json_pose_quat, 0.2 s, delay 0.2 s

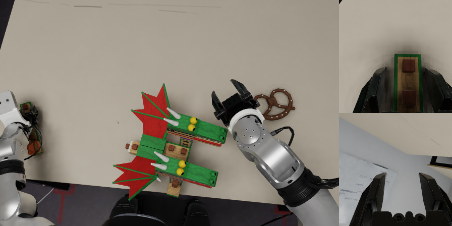R 362 -121 281, 78 29 -55, -53 77 -34, 40. L 351 413 16, 65 28 -71, 42 -91 1, 45. Camera 99 -30 919, 30 3 -95, 9 -100 0
{"right": {"position": [0.362, -0.121, 0.281], "rotation": [0.474, -0.337, 0.813, -0.016], "gripper": 0.040}, "left": {"position": [0.351, 0.413, 0.016], "rotation": [0.075, -0.902, -0.199, -0.375], "gripper": 0.045}}

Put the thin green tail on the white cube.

{"left": {"position": [0.353, 0.413, 0.014], "rotation": [0.077, -0.903, -0.195, -0.375], "gripper": 0.000}}
